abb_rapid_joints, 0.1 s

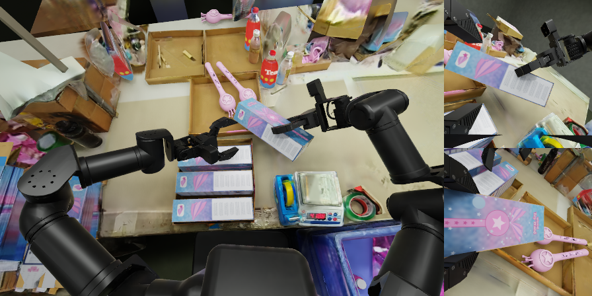R joints -64 -46 50 -80 -73 71 30, 545 -134 166, 12 70 -71, 62 -61 -50, 95. L joints 70 127 46 -111 30 -7 6, 493 18 205, 49 -78 -38, -65 -4 -76, 108. Camera 162 18 909, 36 9 -93, 4 -100 -8
T_ROB_R: MoveAbsJ [-64.1,-45.5,49.6,-79.9,-73.3,71.4,29.8], vmax, fine, tool0;
T_ROB_R: g_MoveTo 94.9;
T_ROB_L: MoveAbsJ [70.1,126.8,45.8,-111.5,30.4,-7.3,6.2], vmax, fine, tool0;
T_ROB_L: g_MoveTo 107.8;

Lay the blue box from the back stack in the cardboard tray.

T_ROB_R: MoveAbsJ [-67.2,-43.0,52.5,-76.4,-70.0,70.9,36.5], vmax, fine, tool0;
T_ROB_R: g_MoveTo 65.0;
T_ROB_L: MoveAbsJ [69.4,130.2,46.5,-109.3,29.4,-7.0,4.3], vmax, fine, tool0;
